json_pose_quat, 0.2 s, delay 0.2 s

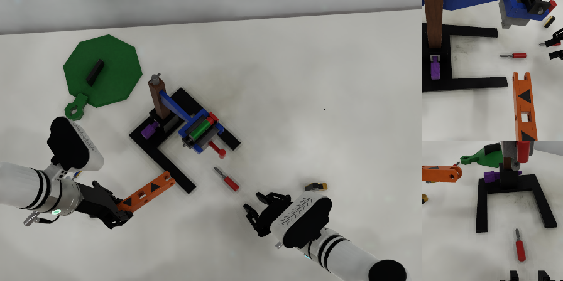R 278 -104 50, 54 46 -70, 61 -79 -5, 26. L 279 140 120, -5 -39 -92, -83 -50 25, 22. Camera 111 -3 1038, 29 -3 -96, -9 -100 0
{"right": {"position": [0.278, -0.104, 0.050], "rotation": [0.148, -0.877, -0.288, -0.356], "gripper": 0.026}, "left": {"position": [0.279, 0.140, 0.120], "rotation": [0.188, 0.862, -0.465, 0.075], "gripper": 0.022}}

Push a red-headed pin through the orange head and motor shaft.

{"right": {"position": [0.278, -0.109, 0.045], "rotation": [0.120, -0.874, -0.310, -0.354]}, "left": {"rotation": [0.187, 0.862, -0.465, 0.075], "gripper": 0.000}}
